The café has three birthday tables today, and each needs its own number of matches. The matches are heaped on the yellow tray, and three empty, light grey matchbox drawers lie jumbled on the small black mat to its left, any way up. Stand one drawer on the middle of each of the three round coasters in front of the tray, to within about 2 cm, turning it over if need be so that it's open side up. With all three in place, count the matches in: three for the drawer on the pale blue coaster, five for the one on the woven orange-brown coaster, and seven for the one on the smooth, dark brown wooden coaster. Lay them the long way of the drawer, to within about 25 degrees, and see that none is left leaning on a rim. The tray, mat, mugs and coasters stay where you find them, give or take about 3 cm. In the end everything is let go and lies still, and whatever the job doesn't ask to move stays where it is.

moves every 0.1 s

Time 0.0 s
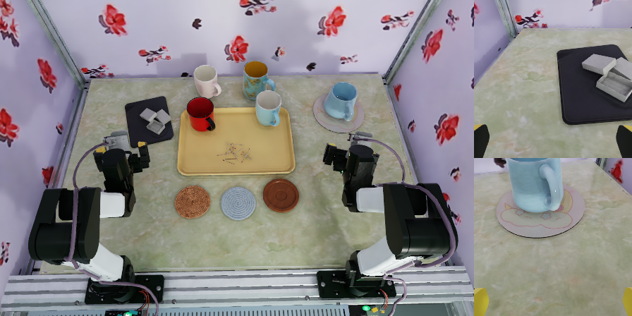C559 R581723389517546587598499481094 L410717388473534590596510525093

L503502508497497497500
L505504515494494493500
L507504526490489489491
L507504533488485486491
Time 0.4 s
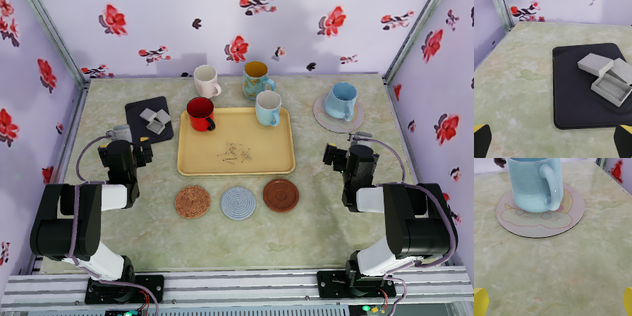C559 R581723389517546587598499481094 L412717394472540587596506528088

L505509532486482484490
L503517527483480484494
L503521523481480484492
L504521521481480484494
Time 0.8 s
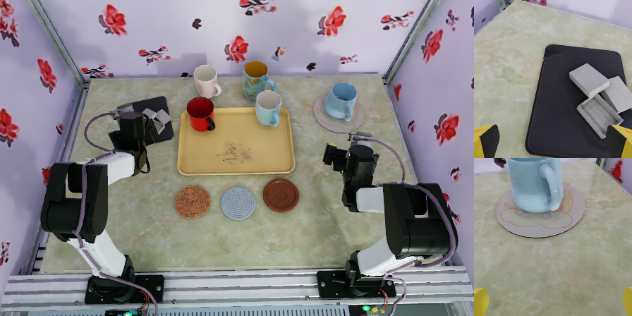C559 R581723389517546587598499481094 L415719407468556577591495542077

L504519520481480484491
L505518519481480484494
L505519519480480484492
L506519517479481485494
